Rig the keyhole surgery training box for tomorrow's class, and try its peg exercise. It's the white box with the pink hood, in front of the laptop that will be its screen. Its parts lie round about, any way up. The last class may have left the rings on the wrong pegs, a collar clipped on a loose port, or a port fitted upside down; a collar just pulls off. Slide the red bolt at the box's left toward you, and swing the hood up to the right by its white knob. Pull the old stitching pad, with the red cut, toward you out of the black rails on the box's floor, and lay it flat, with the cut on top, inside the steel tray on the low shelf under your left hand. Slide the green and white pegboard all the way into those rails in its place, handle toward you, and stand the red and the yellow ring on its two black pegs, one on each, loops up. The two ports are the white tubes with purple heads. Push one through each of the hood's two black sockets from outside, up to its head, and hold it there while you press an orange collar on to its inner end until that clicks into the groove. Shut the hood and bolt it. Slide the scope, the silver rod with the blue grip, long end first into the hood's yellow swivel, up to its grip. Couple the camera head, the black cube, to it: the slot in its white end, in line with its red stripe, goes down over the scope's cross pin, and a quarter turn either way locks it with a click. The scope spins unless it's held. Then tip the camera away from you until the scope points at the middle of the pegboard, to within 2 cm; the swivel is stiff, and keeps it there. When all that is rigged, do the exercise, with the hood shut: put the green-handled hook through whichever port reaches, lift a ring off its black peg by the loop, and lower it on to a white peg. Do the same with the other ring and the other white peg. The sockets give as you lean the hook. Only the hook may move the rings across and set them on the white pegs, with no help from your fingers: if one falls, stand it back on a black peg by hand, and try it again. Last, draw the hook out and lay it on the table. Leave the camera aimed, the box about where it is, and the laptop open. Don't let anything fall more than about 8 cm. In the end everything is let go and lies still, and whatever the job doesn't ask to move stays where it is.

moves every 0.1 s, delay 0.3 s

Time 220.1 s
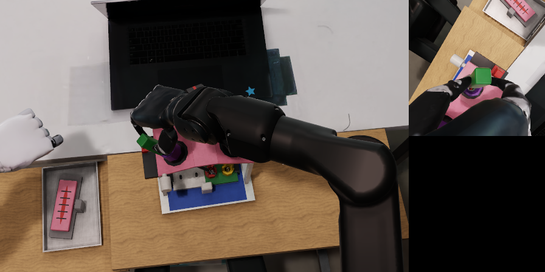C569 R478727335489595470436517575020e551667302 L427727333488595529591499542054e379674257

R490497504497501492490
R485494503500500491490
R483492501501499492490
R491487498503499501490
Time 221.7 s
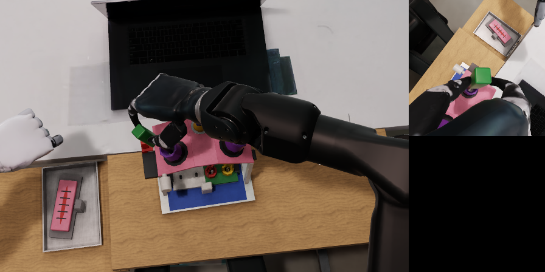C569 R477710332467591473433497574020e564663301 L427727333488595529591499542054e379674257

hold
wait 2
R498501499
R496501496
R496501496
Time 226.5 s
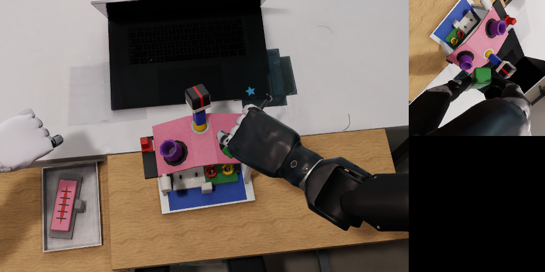C569 R514708325474590534425459552020e592647284 L427727333488595529591499542054e379674257

R510518498502493493490
R508510502
R504503501
R502501500
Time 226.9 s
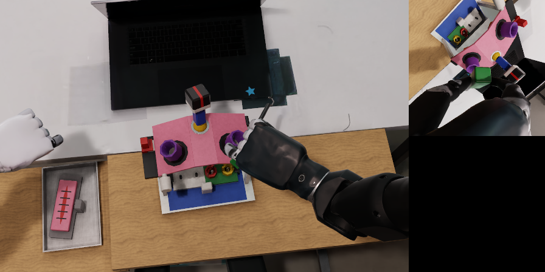C569 R518714324475588540421458544020e572634284 L427727333488595529591499542054e379674257

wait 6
R510510505501498495490
R520520510502496490490
R526525514502497490490
R527526514501497490490e523520505
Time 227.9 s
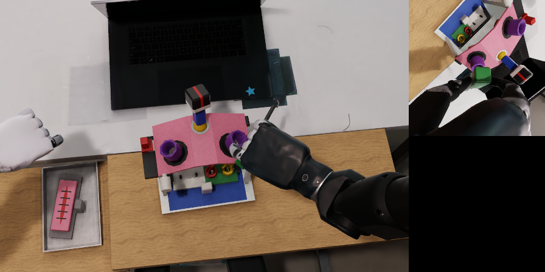C569 R520716325477589540419460543020e574636285 L427727333488595529591499542054e379674257

R528528514501497489490
R527526514502496490490
R526527513501496489490e515519505
R528528514501497489490
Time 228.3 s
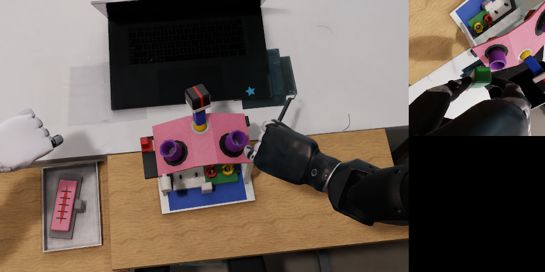C569 R529725330488590542411472535020e580642287 L427727333488595529591499542054e379674257

R526526514502496490490
R525528513502495489490
R526529512501496489490
R527529512501496489490
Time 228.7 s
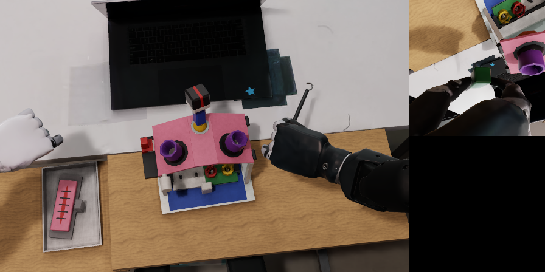C569 R538734335499590544405485527020e585648289 L427727333488595529591499542054e379674257

R527528512501496488490e510522505
R527529512501496488490e510523505
R525527512502497490490
R525528511502496490490
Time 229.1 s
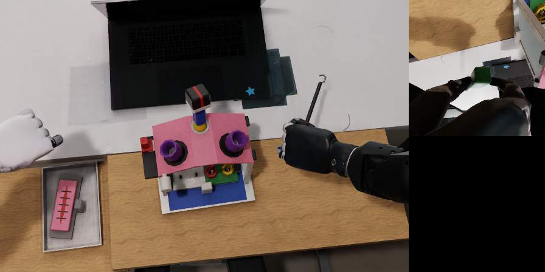C569 R548745340510587547402501519020e587655292 L427727333488595529591499542054e379674257

R525529511501495488490
R523529511501495488490e508527504
R521529510501494489490e511529503
R523530511501496491490
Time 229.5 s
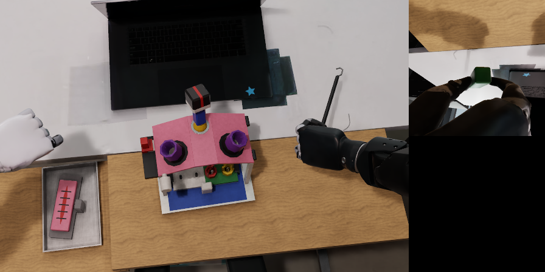C569 R559754345521583552402516514020e589663293 L427727333488595529591499542054e379674257

R525529510501497490490
R514521505500498493490
R506519502500497495490e508520499
R506518502500496495490e511522497
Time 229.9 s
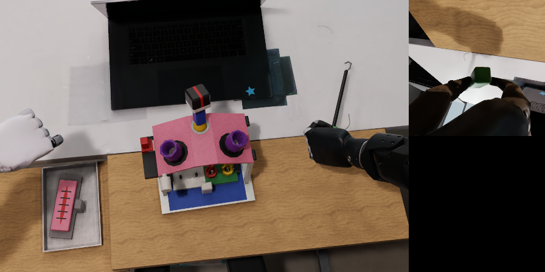C569 R569764350530577556405532507020e591672295 L427727333488595529591499542054e379674257

R508517503500499497490
R511516502500500496490
R505512501500499497490
R501510500e509515496
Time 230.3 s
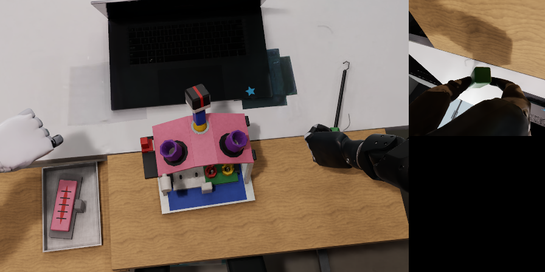C569 R572771352533574558408539502020e592679296 L427727333488595529591499542054e379674257

R499510500e511516495
R499510500
R502510499
R500509499
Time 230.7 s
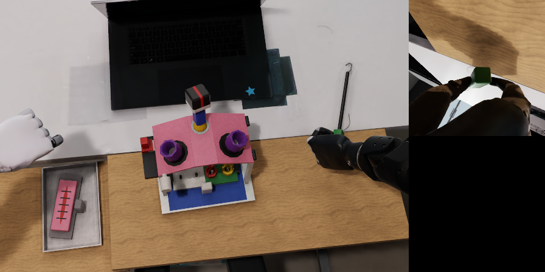C569 R573775353535573559410543500020e593683295 L427727333488595529591499542054e379674257

R499507500
R498504500501500500524e504507498
R497503499500500500524e504505498
R498502498499500501514
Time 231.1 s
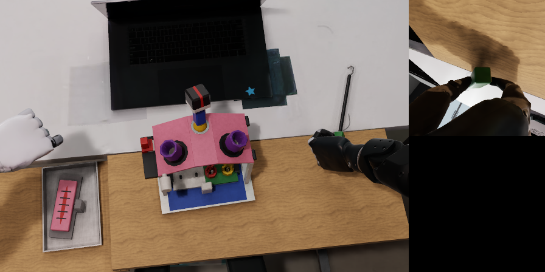C569 R575778353536573558410543502020e594687295 L427727333488595529591499542054e379674257

R501502499
hold
hold
hold
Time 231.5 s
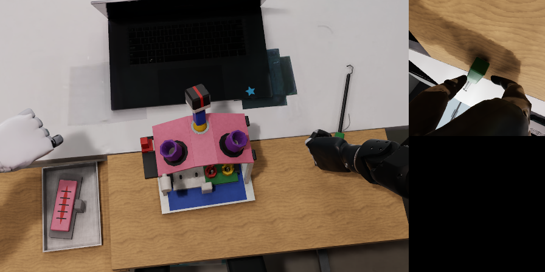C569 R574778353535573559410543502033e595688294 L427727333488595529591499542054e379674257

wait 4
R497486497
R495472495
R503459499
R512451504
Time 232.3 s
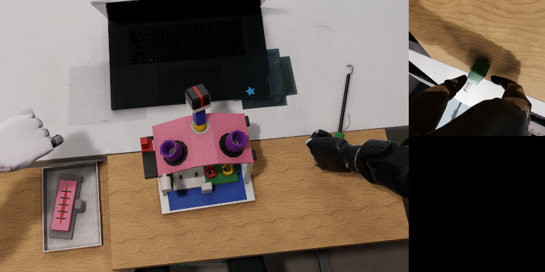C569 R574779352535573558410543501033e595687294 L427727333488595529591499542054e379674257

R512467505502502500500
R506484504
R501496501
hold
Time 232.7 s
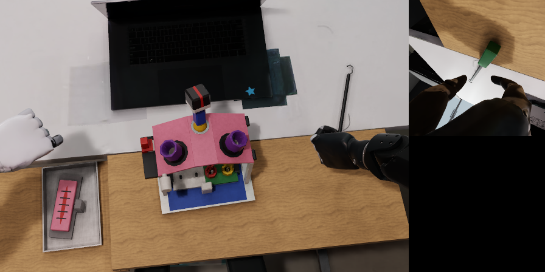C569 R575766351535573558410543501033e598678292 L427727333488595529591499542054e379674257

hold
hold
hold
hold
hold
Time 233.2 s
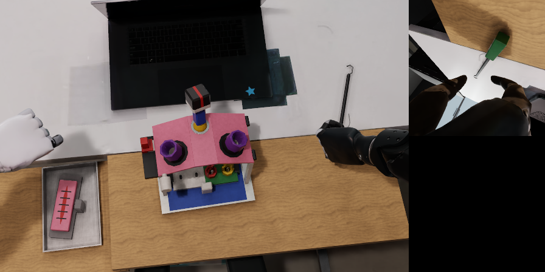C569 R576764352535573559409542502033e599676291 L427727333488595529591499542054e379674257

hold
hold
hold
hold
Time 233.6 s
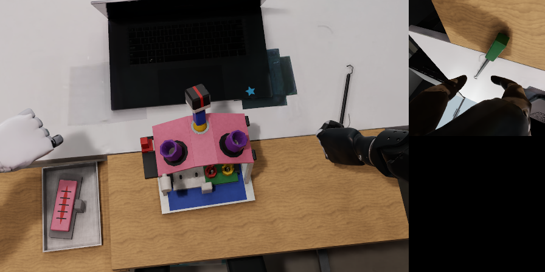C569 R576764351536573558409542502033e599676291 L427727333488595529591499542054e379674257

hold
hold
hold
hold
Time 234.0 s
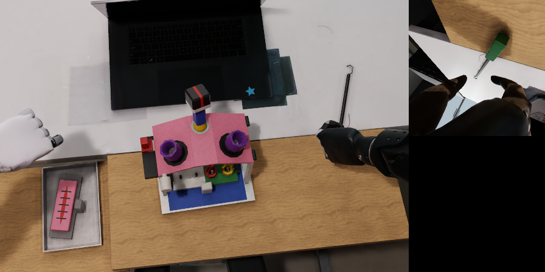C569 R576764351536573559409542502034e599676291 L427727333488595529591499542054e379674257

done
